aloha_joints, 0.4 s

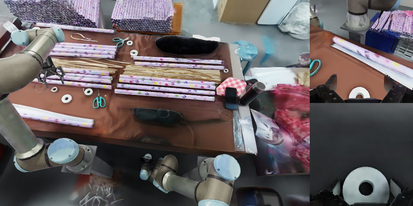R joints -202 58 22 -187 -127 -114, 183 14 11, 64 -3 -77, -4 -100 0, 88. L joints 106 -64 85 -65 -98 -7, 387 595 926, -64 -33 -69, -46 89 0, 84. Camera -137 -43 1781, 48 2 -88, 9 -100 2
[1.855, -1.125, 1.480, -1.137, -1.718, -0.122, 0.96, -3.519, 1.013, 0.392, -3.262, -2.224, -1.998, 1.00]

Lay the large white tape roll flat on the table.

[1.855, -1.131, 1.472, -1.125, -1.718, -0.122, 0.96, -3.524, 1.019, 0.383, -3.259, -2.217, -2.001, 0.65]
